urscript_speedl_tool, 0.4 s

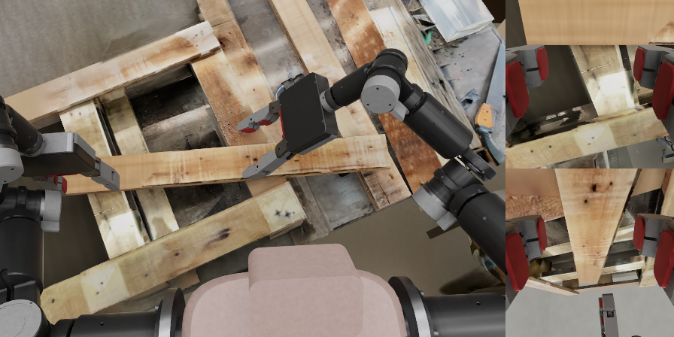R -23 1047 385, -64 76 -11, 10 -7 -99, 106. L -386 1009 287, 1 100 0, 100 -1 5, 105. Camera 1213, -1 95 31, 100 1 0

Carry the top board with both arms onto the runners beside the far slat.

speedl(in_tool([0.330, -0.023, -0.266, 0.01, -0.02, -0.01]), a=5) # right
rq_move(0) # right
speedl(in_tool([0.000, 0.000, 0.000, 0.00, 0.00, 0.00]), a=5) # left
rq_move(0) # left
